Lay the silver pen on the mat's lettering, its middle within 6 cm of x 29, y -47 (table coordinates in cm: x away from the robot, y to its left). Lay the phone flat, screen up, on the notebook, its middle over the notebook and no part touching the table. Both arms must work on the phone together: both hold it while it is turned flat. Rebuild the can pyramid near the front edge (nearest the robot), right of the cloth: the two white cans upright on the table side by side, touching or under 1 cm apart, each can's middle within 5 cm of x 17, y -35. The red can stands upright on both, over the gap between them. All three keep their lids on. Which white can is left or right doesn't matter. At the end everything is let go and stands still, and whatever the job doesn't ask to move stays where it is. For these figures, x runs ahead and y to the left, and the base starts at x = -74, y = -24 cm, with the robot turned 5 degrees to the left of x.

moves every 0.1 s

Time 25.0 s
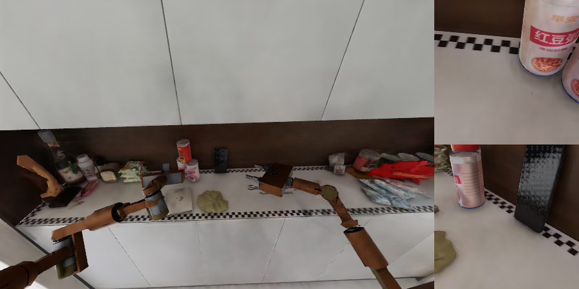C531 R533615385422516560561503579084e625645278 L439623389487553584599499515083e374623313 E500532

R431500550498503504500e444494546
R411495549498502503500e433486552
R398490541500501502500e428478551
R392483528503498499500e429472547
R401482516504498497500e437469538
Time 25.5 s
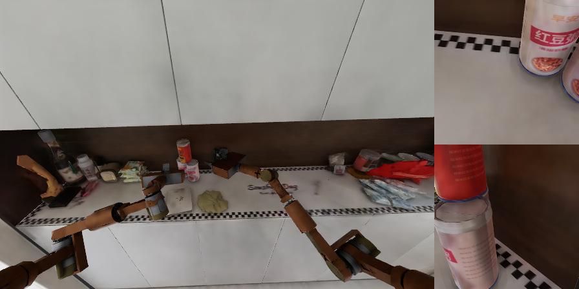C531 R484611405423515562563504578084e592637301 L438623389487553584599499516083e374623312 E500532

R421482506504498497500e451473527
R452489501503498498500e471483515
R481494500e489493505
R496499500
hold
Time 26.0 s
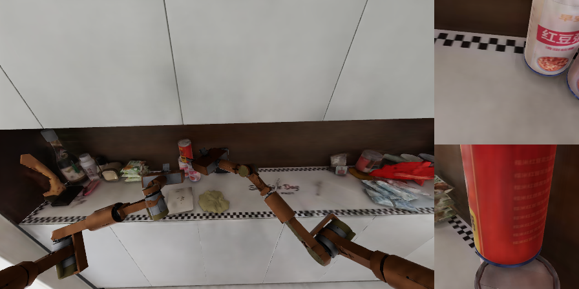C531 R466607406422514560561500579084e579630308 L438623389487553584599499516083e374623313 E500532

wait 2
R495501505
R489502510
R485503513500500500495
R483502515501500500495
R483502515
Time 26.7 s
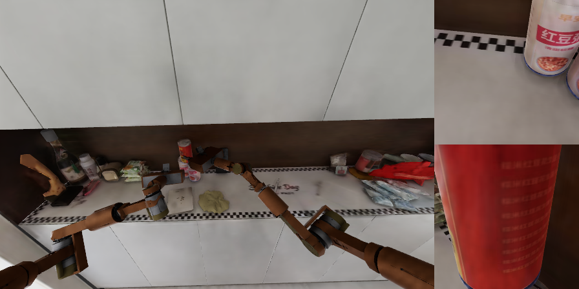C531 R460609413422514561561500579080e576625312 L438623389487553584599499516083e374623313 E500532

R483502514
R484501512
R486501510
R493500505
R498499501
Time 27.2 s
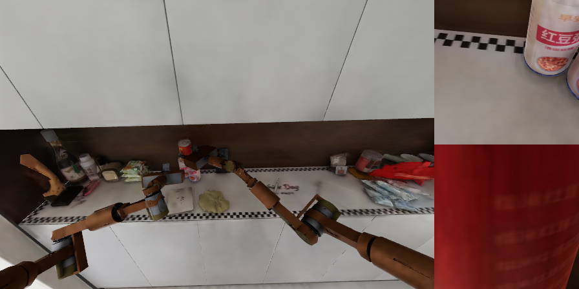C531 R453610417422514561561500579080e571619317 L438623389487553584599499516083e374623313 E500532

R500500500500500500495
R500500500499500500495
R500500500500500500491
R500500500500500500491
R500501500500500500491
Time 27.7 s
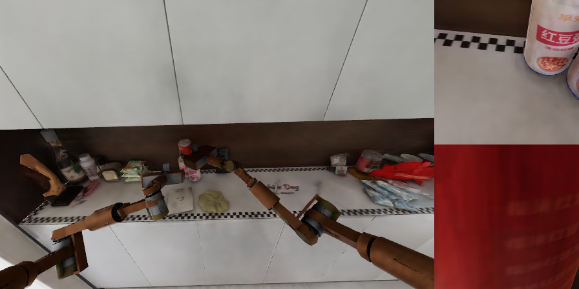C531 R453609417422514561561500579067e571619317 L438623389487553584599499516083e374623313 E500532

R500500500500500500491
R500500500500500500491
R500500500500500500495
R500500500500500500495
R500496500500500500495
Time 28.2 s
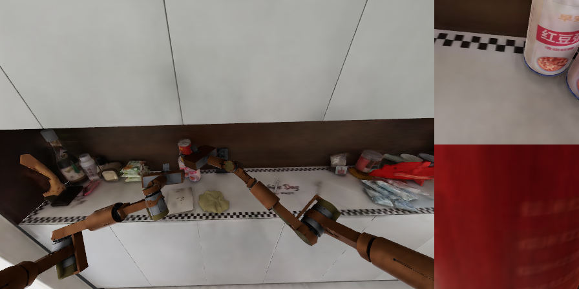C531 R453609417422514561561500579064e571619316 L438623389487553584599499516083e374623313 E500532

R500491500500500500505
R510486492
R520483485
R523483483
R524483483
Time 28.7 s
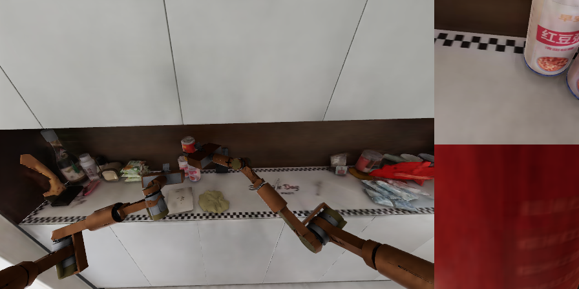C531 R460602410422515560561500579064e574624313 L438623389487553584599499516083e374623313 E500532

R514490491
R503498498
R500499500
hold
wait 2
R508499501499500501500e503502498
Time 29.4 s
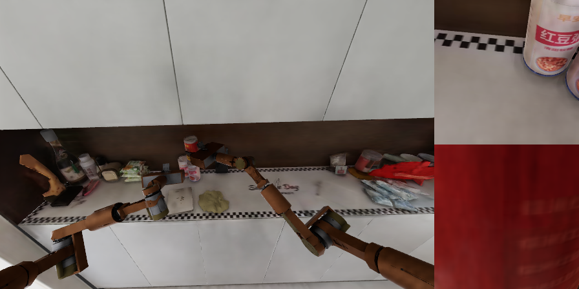C531 R464601409422515560561500579064e578626311 L438623389487553584599499516083e374623313 E500532

R529498504496501503500e512508495
R556496505494501504500e524515491
R582495503493500505500e536520486
R603492497494500505500e544522480
R616490488497500504500e550523476
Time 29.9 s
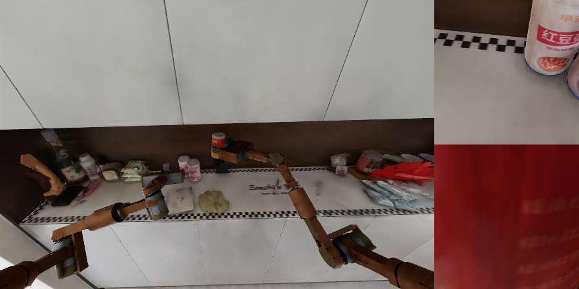C531 R503596409420514559560513579064e593634305 L439623389487553584599499516083e374623313 E500532

R619488475500500502500e553521472
R614488464503499499500e553517470
R601489456506498495500e550513470
R582491455506499493500e544509473
R559494462505499494500e533505478
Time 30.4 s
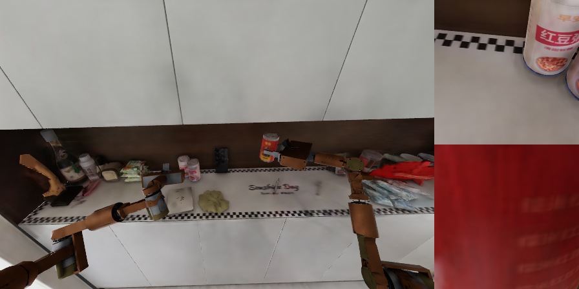C531 R556589389420514558559504581064e618642291 L439623389487553584599499515083e374623313 E500532

R533498476504499496500e519503486
R511500491e507501495
R501500498
hold
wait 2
L509504502499499500500e508497505
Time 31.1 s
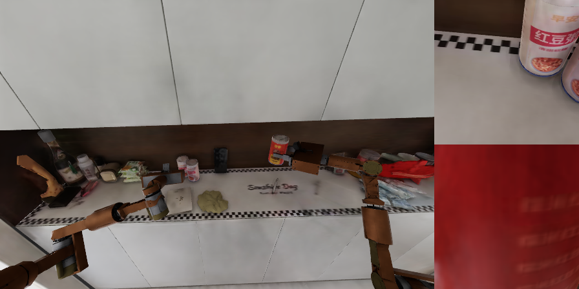C531 R561589385419514558558500581064e622642288 L439624389486553583599500516083e377622314 E500532

L532511506498496499500e528488520
L553513510498493499500e550475534
L562507513499490501500e564463540
L557496514503488502500e567456536
L543486512506489502500e557459526
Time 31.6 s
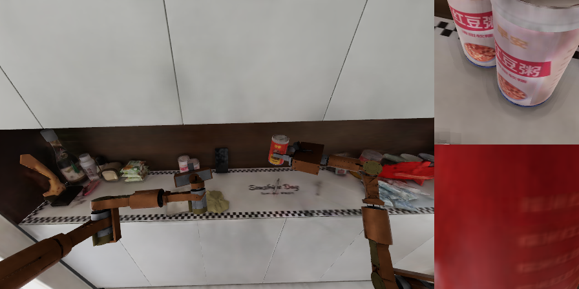C531 R562589385420514558558500581064e622642288 L465628395472553580594500533083e401608329 E500532

L524486508505493502500e535473514
L510492503502498501500e514488505
L502498500
hold
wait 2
L496505506
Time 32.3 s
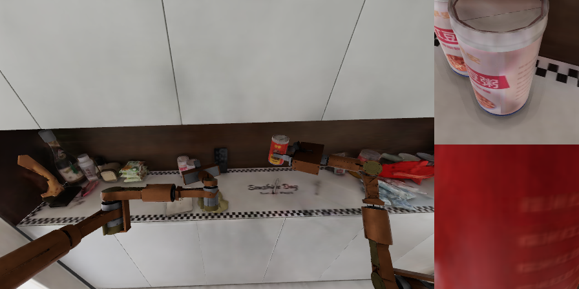C531 R561589385420514558558500581064e622642288 L468625397468550580593500537083e409602332 E500532

L492509512
L490511516501499499495
L490512518501499499495
L491512519
L492512520
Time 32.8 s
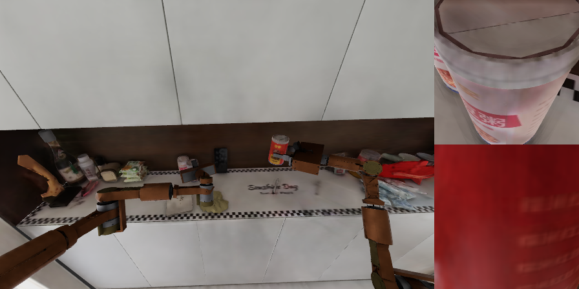C531 R561589385420514558558500581064e622642288 L464631406467550580592499538079e405602332 E500532

L493511517
L493509515
L496505508
L499502501
L501501500500500500495
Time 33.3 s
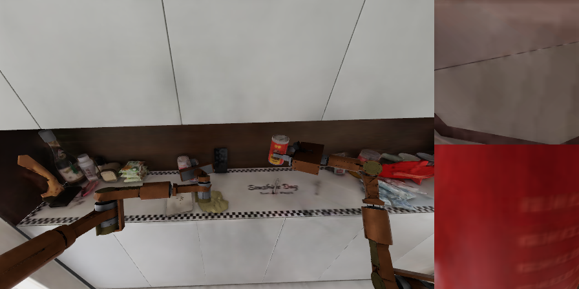C531 R561589385420514558558500581064e622642288 L461634411467550580592499539079e403602333 E500532

L501500500500500500495
L500500500500500500491
L500500500500500500491
L500500500500500500491
L500500500500500500491
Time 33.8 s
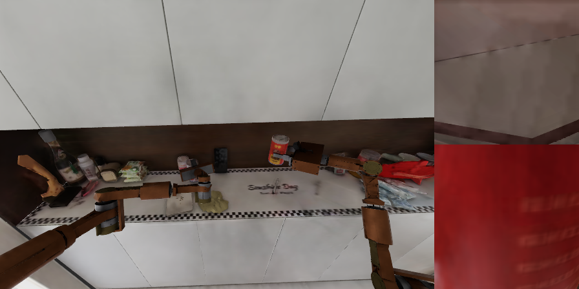C531 R561589385420514558558500581064e622642288 L462634411468550580593499538064e403602333 E500532

L500500500500500500491
L500500500500500500495
L500500500500500500495
L502490498500500500495
L505479497500500500505
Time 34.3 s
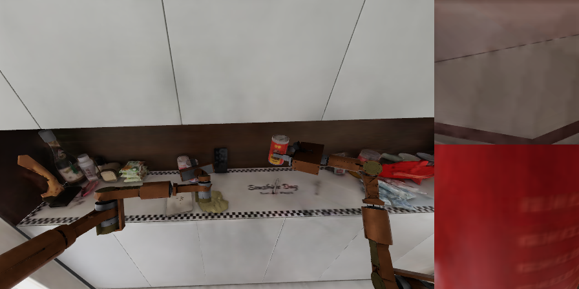C531 R561589385420514558558500581064e622642288 L462633410467551580592499538064e404602333 E500532

L515476487
L523476478
L515487486
L504496497
hold
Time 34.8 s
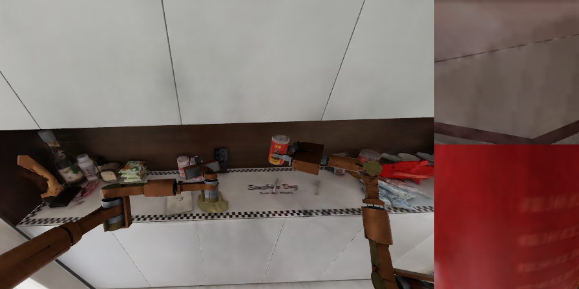C531 R561589385420514558558500581064e622642288 L469625404468551580593499538064e410599334 E500532

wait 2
L506499501500502500500e501498501
L522497501501507500500e505495502
L542495501502514499500e508490504
L561494498503520498500e512486505
L575494492503524498500e515483506
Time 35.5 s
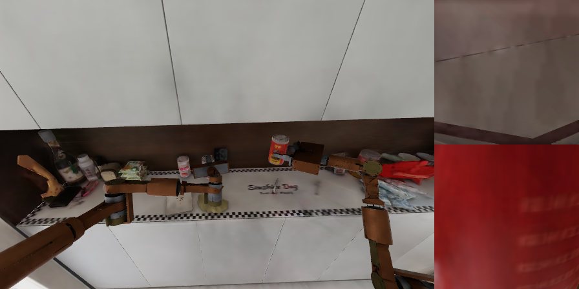C531 R561589385420514558558500581064e622642288 L489623404488548587599497515064e413594336 E500532

L584495483503528499500e518479506
L588497474502530499500e519477506
L587501466501531500500e520477505
L582505458501531501500e520476504
L572509452500529502500e519477503
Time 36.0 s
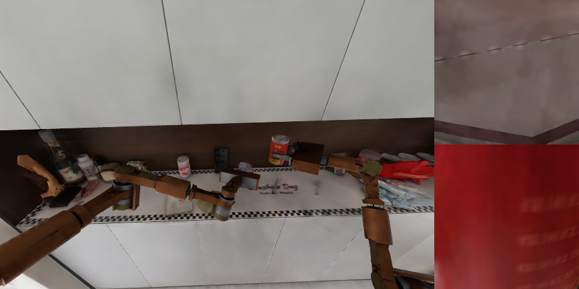C531 R561589385420514558558500581064e622642288 L535625387538547580591496459064e423582338 E500532

L560512451500527503500e518478502
L548513454500524503500e516480501
L536513460499519503500e513484500
L524510470499513503500e510489500
L513506483499508502500e506493500
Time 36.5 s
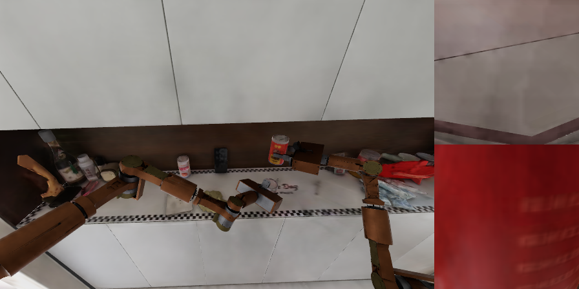C531 R561589385420514558558500581064e622642288 L555631367561550562572499430064e431574339 E500532

L505502494499503500500e501497500
hold
hold
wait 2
L499504500
L499508501
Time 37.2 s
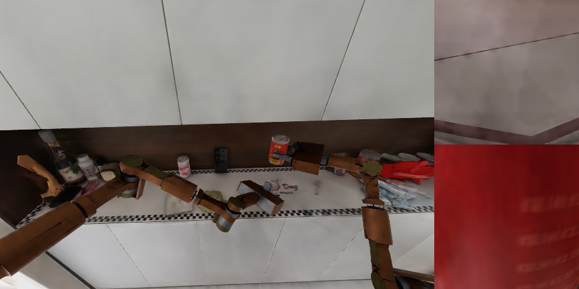C531 R561589385420514558558500581064e622642288 L557632365562551559569499428064e431574339 E500532

L500509501
L500508500
L500505500
hold
L500501499500500501520
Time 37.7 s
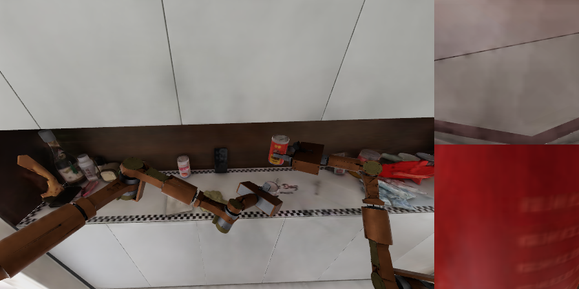C531 R561589385420514558558500581064e622642288 L557634366562550560570499428071e431576338 E500532

L500500499501500501520
L500500500500500500506
hold
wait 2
L495496496
L491492491
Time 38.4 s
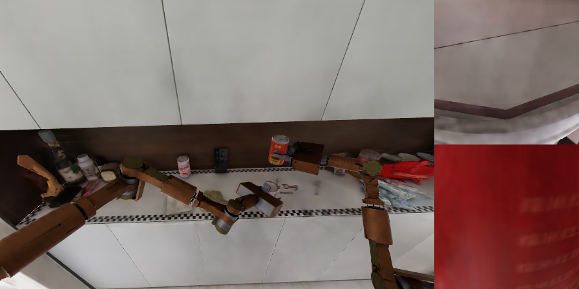C531 R561589385420514558558500581064e622642288 L556633364562550560569500428084e430575339 E500532

L484486485
L478480481
L479480480
L481482482
L490490490
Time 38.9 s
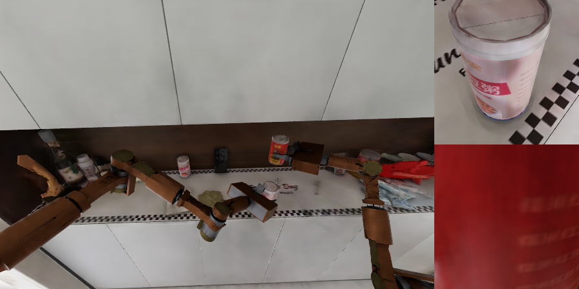C531 R561589385420514558558500581064e622642288 L546624355562550560569500428084e423571342 E500532

L498498498
hold
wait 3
L500498500e498504500
L499492501500500498500e493513499
L497485505500499495500e486525497
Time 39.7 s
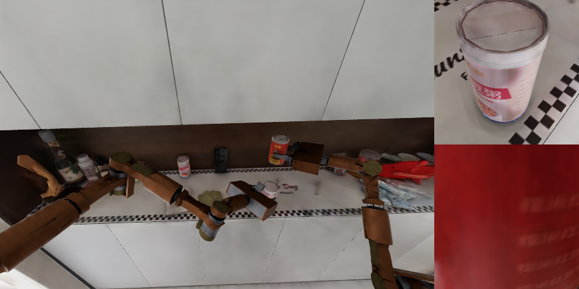C531 R561589385420514558558500581064e622642288 L546621356563549560570498428084e420575341 E500532

L491479512500496493500e480536494
L482476521500494493500e475545490
L469477532500491493500e469553485
L452481544500487494500e466557479
L434489554499484495500e463559473
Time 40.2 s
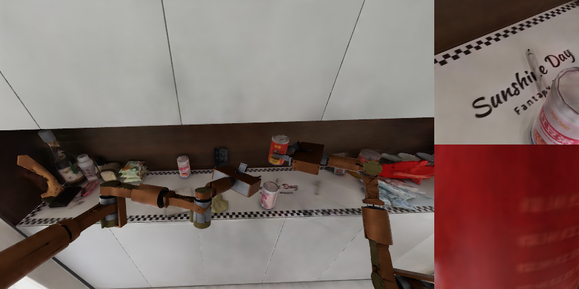C531 R561589385420514558558500581064e622642288 L528608373558540571580491441084e406600333 E500532

L417500559499481498500e461557467
L402513558498479501500e462554462
L392523552497479503500e463549459
L388531542496479505500e465542457
L391535531495480506500e470535459
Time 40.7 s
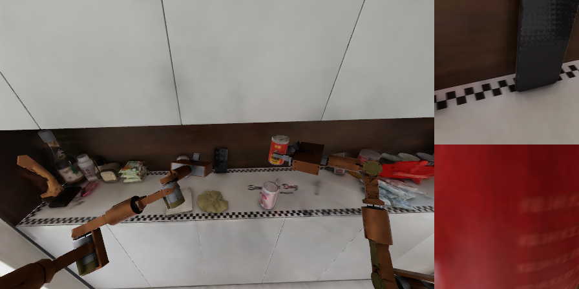C531 R561589385419514558558500581064e622642288 L473616400525545586597494475084e387625313 E500532

L406533519495484506500e475527464
L427526510496488506500e482519472
L458516504497493504500e490510484
L485507501e496504494
L497501500
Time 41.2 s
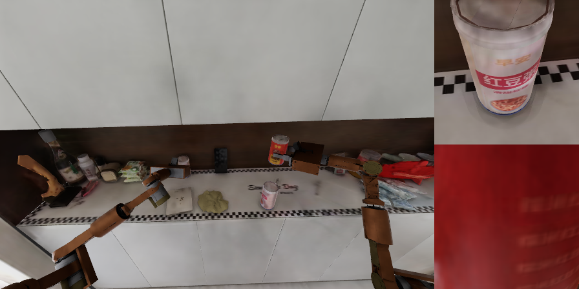C531 R561589385419514558558500581064e622642288 L447625404508551586600500491084e380633303 E500532

hold
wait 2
L500504507500500500495
L500508514501500499495
L500511518
L501511520
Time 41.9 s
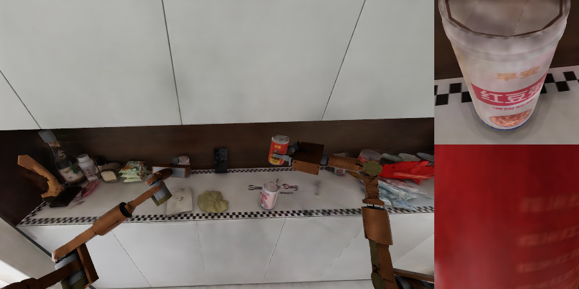C531 R561589385419514558558500581064e622642288 L447629410508550586600500491079e380632303 E500532

L502511521
L502511521
L501510518
L502509516
L502505509
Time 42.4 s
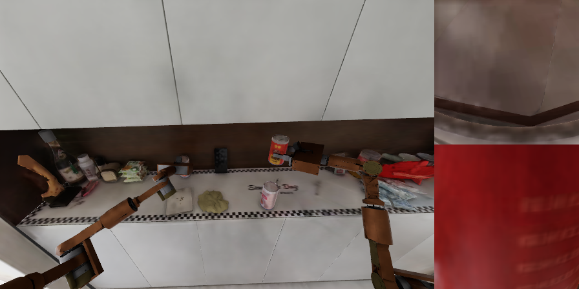C531 R561589385420514558558500581064e622642288 L447634420508550586600500491079e381630306 E500532

hold
L500500500500500500495
L499499500500500500495
L500499500500500500491
L500500500500500500491
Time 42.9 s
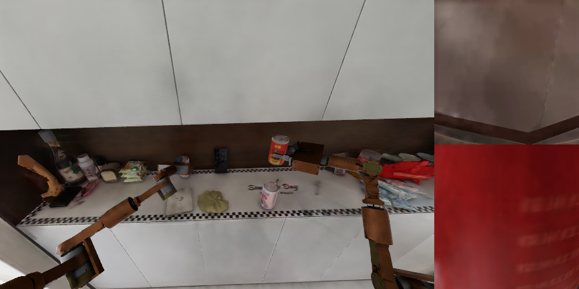C531 R561589385419514558558500581064e622642288 L447634420508550586600500491069e382630306 E500532

L500500500500500500491
L500500500500500500491
L500500500500500500491
L499500500500500500495
L500500500500500500495
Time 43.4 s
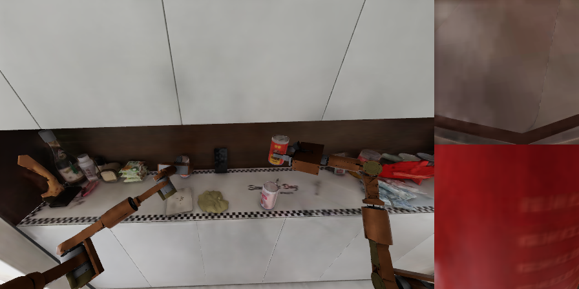C531 R561589385419514558558500581064e622642288 L448634420508550586600500491064e382630306 E500532

L500490498500500500495
L500479496500500500505
L500477483
L499477471
L499488482
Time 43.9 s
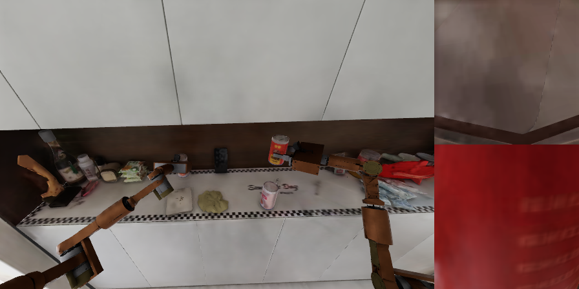C531 R561589385419514558558500581064e622642288 L448626412508551586600499491064e381630307 E500532

L500497496
hold
hold
hold
L511498500500503500500e501497503
L542494497501512500500e504491511
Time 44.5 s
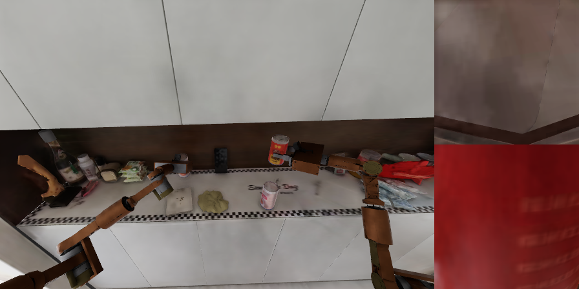C531 R561589385419514558558500581064e622642288 L452625411512551585599500486064e382628308 E500532

L579490489503523500500e507484520
L606490476504532501500e509476528
L617493461503537501500e511469533
L616499446502538501500e514465534
L603507437501537501500e515462533
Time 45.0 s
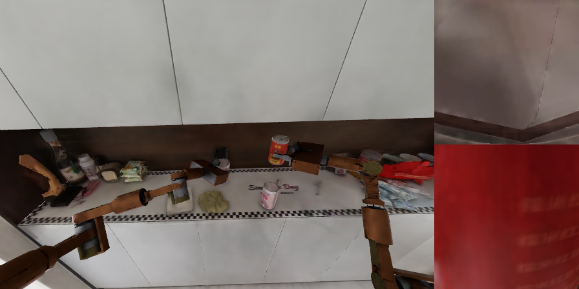C531 R561589385420514558558500581064e622642288 L510623391561547563571502430064e388615323 E500532

L583514435499534502500e514461530
L561517440498528502500e513463526
L542516452497521501500e511468521
L525514466497515501500e508475515
L512507482499509501500e505485509
